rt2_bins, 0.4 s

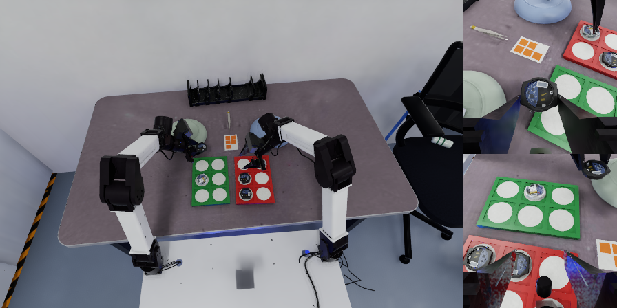R 350 -36 83, -11 69 -71, 99 13 -2, 60. L 419 144 95, 29 -65 -70, -91 -42 1, 46. Camera -169 34 919, 55 -2 -83, -6 -100 -1

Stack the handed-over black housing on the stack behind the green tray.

0 111 120 119 128 127 132 77 149 170 129 130 129 157 158
